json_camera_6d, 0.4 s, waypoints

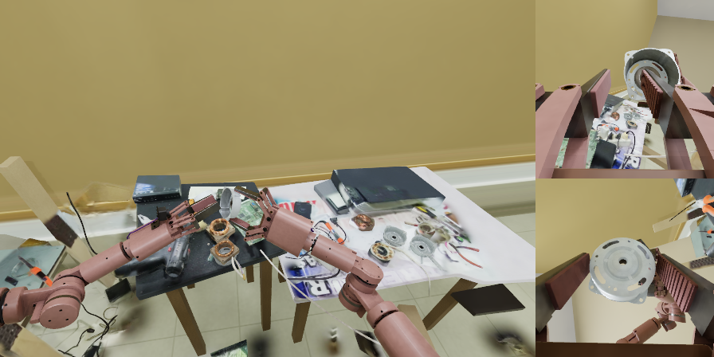R -82 59 604, -88 -40 24, -30 88 37, 72. L -135 61 614, 84 -47 26, 44 34 -83, 35. Base. Camera 700, 0 -77 -63
{"right": {"position": [-0.082, 0.059, 0.604], "rotation": [0.359, -0.253, 0.898, -0.299, 0.881, 0.368], "gripper": 0.072}, "left": {"position": [-0.135, 0.061, 0.614], "rotation": [-0.305, -0.812, -0.497, 0.443, 0.341, -0.829], "gripper": 0.035}, "base": [0.000, 0.000, 0.000]}

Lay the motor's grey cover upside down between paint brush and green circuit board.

{"right": {"position": [-0.082, 0.059, 0.604], "rotation": [0.359, -0.253, 0.898, -0.299, 0.881, 0.368], "gripper": 0.032}, "left": {"position": [-0.111, 0.046, 0.622], "rotation": [-0.305, -0.812, -0.497, 0.443, 0.341, -0.829], "gripper": 0.033}, "base": [0.000, 0.000, 0.000]}
